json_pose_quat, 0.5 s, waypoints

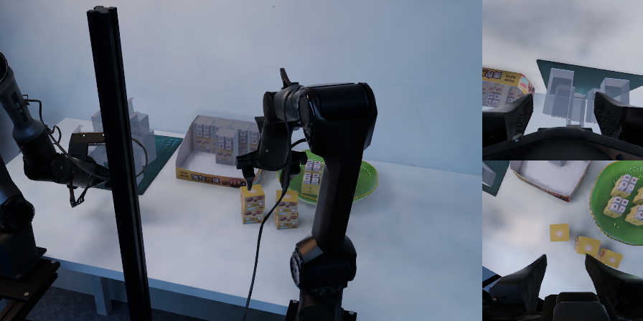R 267 -139 131, 26 18 -95, 45 -89 -5, 66. L 260 240 82, 79 -7 -60, -3 99 -15, 70. Camera -732 -358 803, 82 23 -52, 26 -96 0
{"right": {"position": [0.267, -0.139, 0.131], "rotation": [0.060, -0.962, -0.224, -0.147], "gripper": 0.066}, "left": {"position": [0.260, 0.240, 0.082], "rotation": [0.441, -0.047, 0.894, -0.061], "gripper": 0.070}}

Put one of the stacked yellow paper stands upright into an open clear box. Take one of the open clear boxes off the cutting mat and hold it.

{"right": {"position": [0.288, -0.105, 0.118], "rotation": [0.036, -0.962, -0.250, -0.102]}, "left": {"position": [0.288, 0.228, 0.067], "rotation": [0.490, -0.007, 0.872, 0.004], "gripper": 0.069}}
